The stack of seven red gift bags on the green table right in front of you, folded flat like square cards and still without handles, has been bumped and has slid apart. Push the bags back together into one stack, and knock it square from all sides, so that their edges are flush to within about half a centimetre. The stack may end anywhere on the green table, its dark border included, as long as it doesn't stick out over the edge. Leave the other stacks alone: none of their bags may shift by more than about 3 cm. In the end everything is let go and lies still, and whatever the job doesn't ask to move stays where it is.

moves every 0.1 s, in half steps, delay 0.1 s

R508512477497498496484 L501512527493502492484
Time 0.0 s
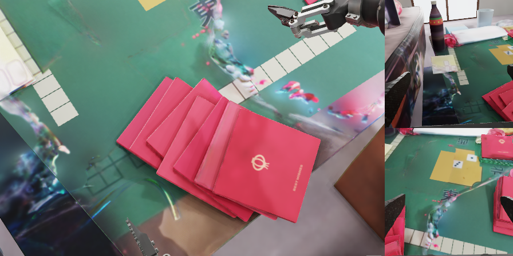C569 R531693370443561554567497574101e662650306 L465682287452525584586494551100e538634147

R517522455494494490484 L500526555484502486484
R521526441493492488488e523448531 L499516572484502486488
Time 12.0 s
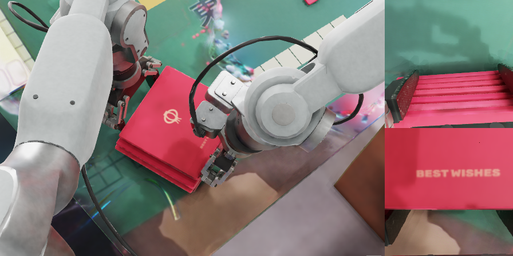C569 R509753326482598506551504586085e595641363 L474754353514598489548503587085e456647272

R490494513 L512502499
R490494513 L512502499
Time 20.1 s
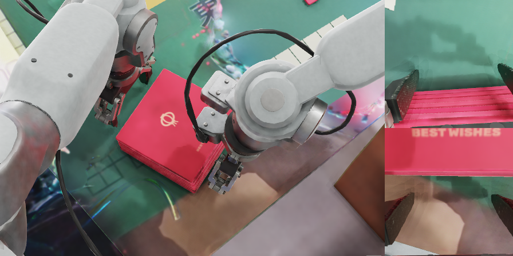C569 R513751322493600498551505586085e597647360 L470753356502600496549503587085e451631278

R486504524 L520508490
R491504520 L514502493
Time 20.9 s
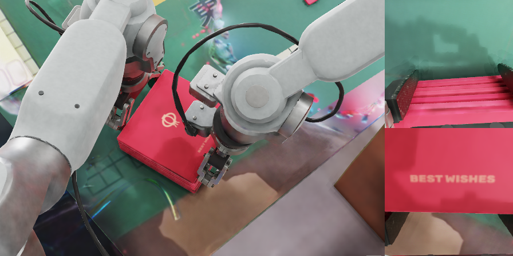C569 R509752325491600500552505586085e592642363 L474753353505600495548502588085e452641272

R491494520515502520500 L518502495488500479500e531534504
R493494519510502511500 L516506494492498485500
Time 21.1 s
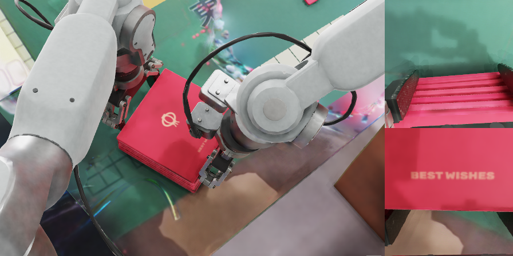C569 R509752325484599504551504586085e594642363 L474753353511599491549503587085e454643273

R495496515505500504500 L511506496496500494500
R492496516 L509504495
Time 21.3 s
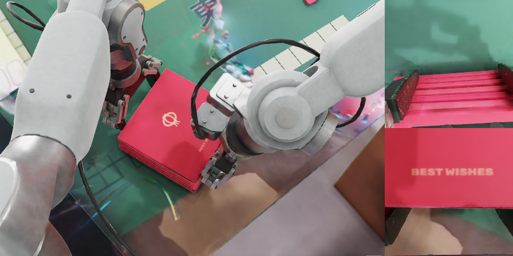C569 R509752326481598506551504586085e596643362 L475753353515598489548503588085e456645273

R492496516 L508504497
R493496514 L508504497
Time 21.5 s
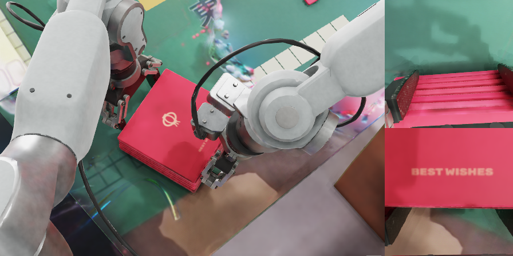C569 R509752326481598506551504586085e596643362 L475754353515598488548503587085e456645273

R492496516 L508502497
R493496514 L508502497
R493496514 L508502497
R499496506 L500502500
R504496497 L492502503
R519490489503502499500 L478492514501500503500
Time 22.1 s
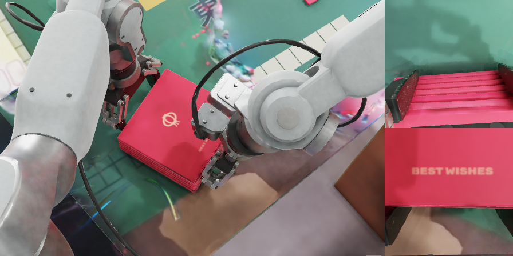C569 R509752326481598507551504586085e596643362 L475754353516598488549503587085e456645273

R531486481498500495500 L463482522504498506500e505502504
R542456486494500493516 L454448527505500509515e489492495
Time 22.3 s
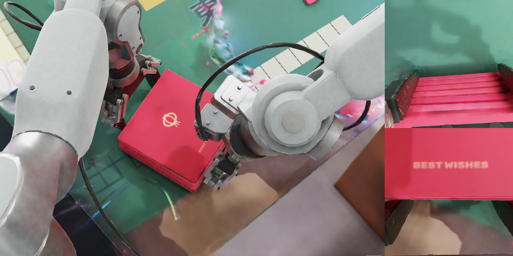C569 R511751325482598508552503586085e597642363 L474753354515598488549503587085e456645274

R546426502496500494516 L460424523504498506515
R542402518497500496511e561452516 L464400525506500507511
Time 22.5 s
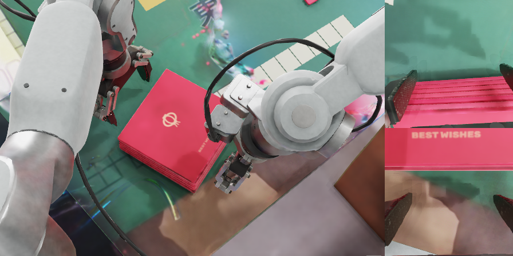C569 R516746324485599506552503585093e601640364 L470748355513599489549504587093e455644273

R543394522497498496500e565444513 L467390524507500508500
R540392537497500496500 L475388521507500508500
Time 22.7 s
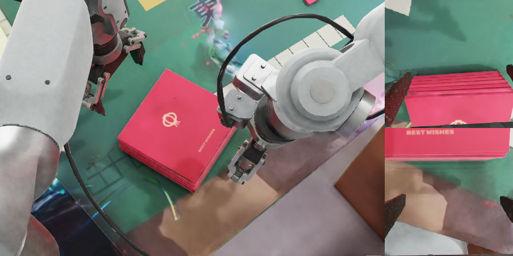C569 R521736325487599504552503585100e607634365 L467738357511599490549504587099e452641273

R537394544 L479390517506500507500
R520436534 L486432511
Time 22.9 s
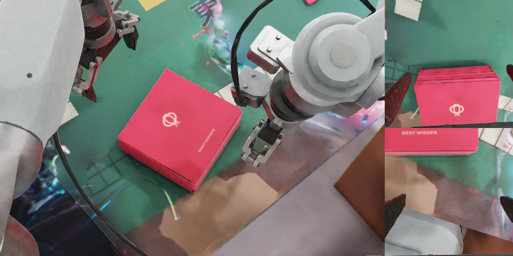C569 R526726329489599503552504585100e613628366 L466728358509599491549503587099e449637272

R503478512 L489474508
L491498500
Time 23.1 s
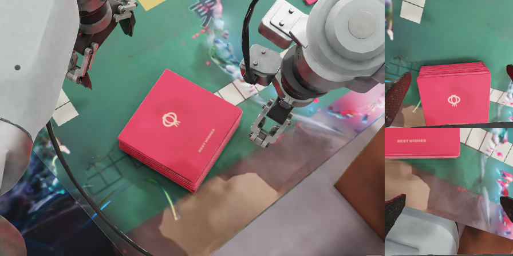C569 R527720332488599503552503585100e617624367 L465722360508599493549502587099e447635272

L489498499
L489498499
L491498500
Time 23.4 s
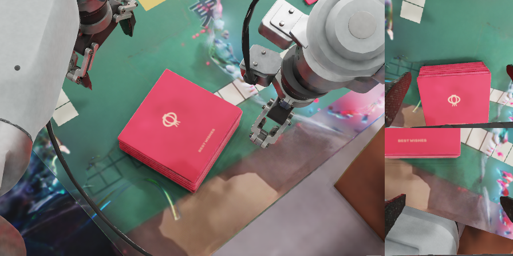C569 R527720332488599503552503585100e617624367 L465722360508599493549502587099e447635272

L495498502
L497498501
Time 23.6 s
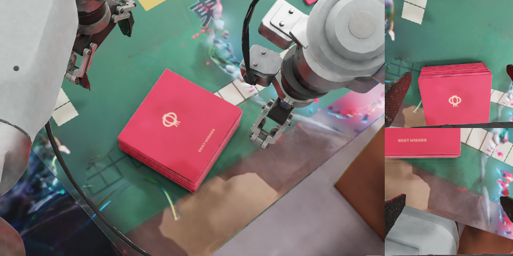C569 R527720332488599503552503585100e617624367 L464722360508599493549503587099e447635271

hold
hold
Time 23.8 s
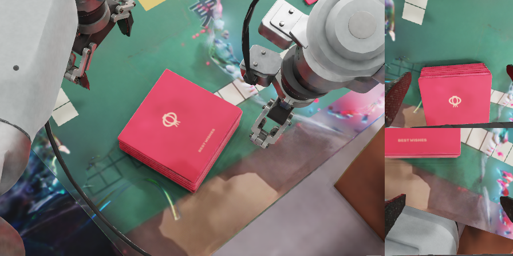C569 R527720332488599503552503585100e617624367 L464722360507599493549503587099e447634271

hold
hold
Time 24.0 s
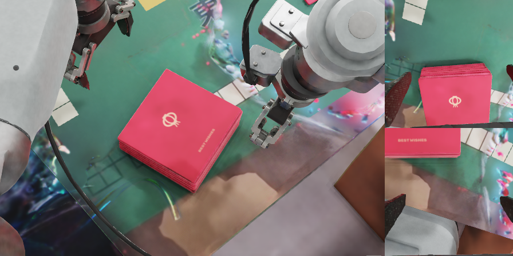C569 R527720332488599503552503585100e617624367 L464722360507599493549503587099e447634272

hold
hold
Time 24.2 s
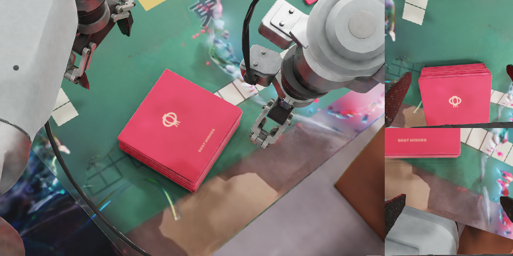C569 R527720332488599503552503585100e617624367 L464722360507599493548503587099e447634272

hold
hold
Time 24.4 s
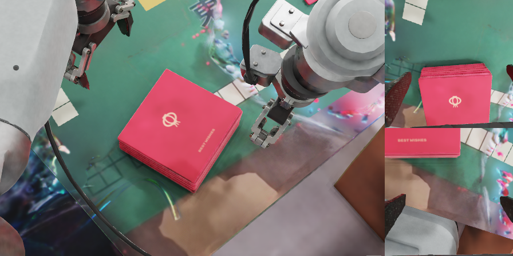C569 R527720332488599503552503585100e617624367 L464722360507599493548503587099e447634272

hold
hold
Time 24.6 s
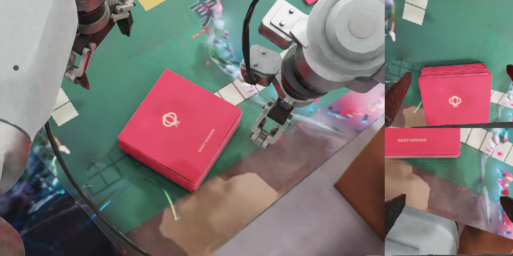C569 R527720332488599503552503585100e617624367 L464722360507599493548503587099e447634272

hold
hold
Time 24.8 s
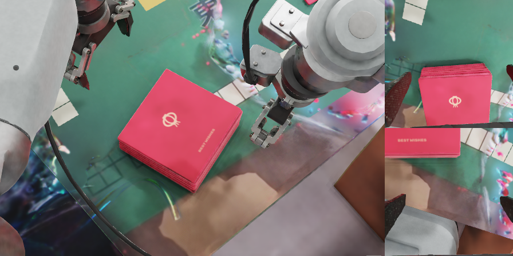C569 R527720332488599503552503585100e617624367 L464722360507599493548503587099e447634272

done
